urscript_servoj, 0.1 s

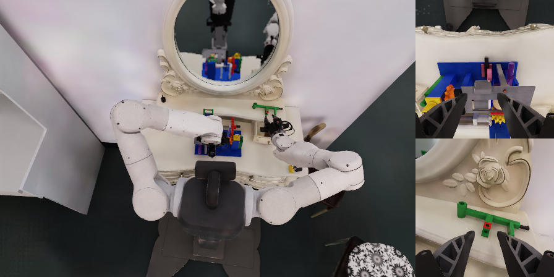R joints 22 -25 -63 -109 89 -23 -29, 531 -287 133, 92 14 -35, 19 -98 10, 34. L joints -42 -70 34 -122 -11 0 -56, 331 5 193, 25 -3 -97, 2 100 -2, 43. Camera -199 12 1242, 47 2 -88, 6 -100 1
servoj([0.3774, -0.4295, -1.0919, -1.8986, 1.5545, -0.4039, -0.5082]) # right
rq_move(148) # right
servoj([-0.7372, -1.2189, 0.5879, -2.1275, -0.1898, 0.0005, -0.9826]) # left
rq_move(123) # left

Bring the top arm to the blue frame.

servoj([0.3170, -0.4666, -1.0594, -1.8810, 1.5877, -0.4704, -0.5524]) # right
rq_move(152) # right
rq_move(122) # left
